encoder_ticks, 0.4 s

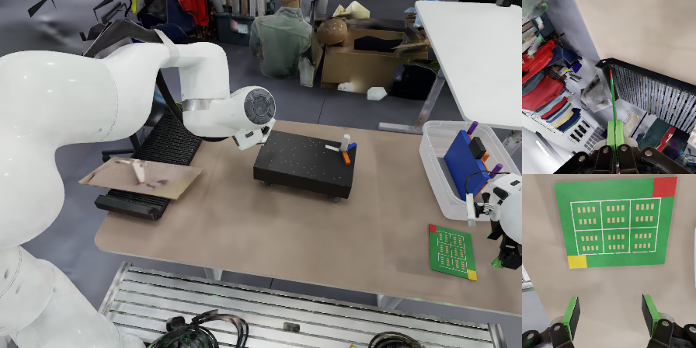R joints 9 -25 -17 -159 -14 135 -78, 362 -463 62, 0 -5 -100, 99 -12 0, 75. L joints -30 -3 6 -128 67 132 21, 599 282 189, 62 46 -64, -76 15 -63, 3. Camera -113 37 798, 64 11 -76, 17 -99 0
2152,1760,1857,241,1886,3579,1166,75,1703,2017,2120,594,2814,3552,2283,3

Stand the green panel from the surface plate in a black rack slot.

2152,1760,1857,241,1886,3579,1166,75,1763,2099,2182,729,2625,3502,2560,0
